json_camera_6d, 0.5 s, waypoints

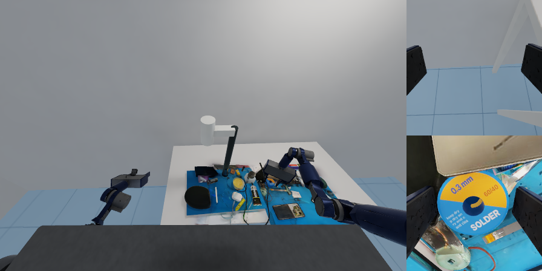R 453 308 873, 0 73 68, 87 34 -37, 69. L -395 247 833, -2 2 100, 100 1 2, 86. Base. Camera 844, 0 -73 -68
{"right": {"position": [0.453, 0.308, 0.873], "rotation": [0.500, -0.589, 0.635, 0.866, 0.341, -0.366], "gripper": 0.069}, "left": {"position": [-0.395, 0.247, 0.833], "rotation": [0.010, -1.000, 0.017, 1.000, 0.010, 0.018], "gripper": 0.086}, "base": [0.000, 0.000, 0.000]}

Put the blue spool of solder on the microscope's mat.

{"right": {"position": [0.453, 0.311, 0.875], "rotation": [0.500, -0.583, 0.641, 0.866, 0.337, -0.369], "gripper": 0.049}, "left": {"position": [-0.395, 0.247, 0.833], "rotation": [0.010, -1.000, 0.015, 1.000, 0.010, 0.018], "gripper": 0.086}, "base": [0.000, 0.000, 0.000]}
